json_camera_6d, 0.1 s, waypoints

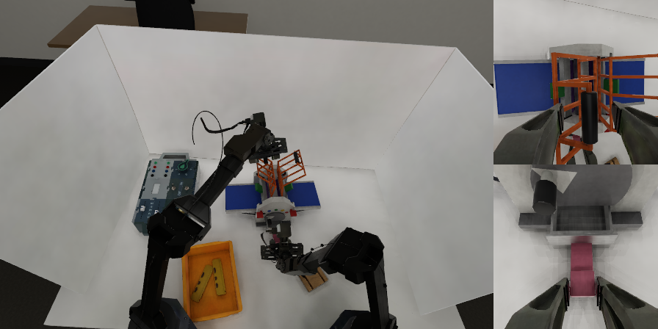R 117 299 986, -8 -10 99, 100 -4 8, 22. L 63 -19 867, 15 30 94, 98 -17 -10, 43. Camera 980, 3 -62 -78
{"right": {"position": [0.117, 0.299, 0.986], "rotation": [-0.037, -0.994, -0.106, 0.996, -0.045, 0.075], "gripper": 0.022}, "left": {"position": [0.063, -0.019, 0.867], "rotation": [-0.125, -0.939, 0.319, 0.981, -0.166, -0.104], "gripper": 0.043}}

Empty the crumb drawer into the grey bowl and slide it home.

{"right": {"position": [0.117, 0.279, 1.002], "rotation": [-0.029, -0.993, -0.113, 0.996, -0.038, 0.078], "gripper": 0.000}, "left": {"position": [0.063, -0.019, 0.868], "rotation": [-0.127, -0.939, 0.320, 0.980, -0.169, -0.105], "gripper": 0.042}}
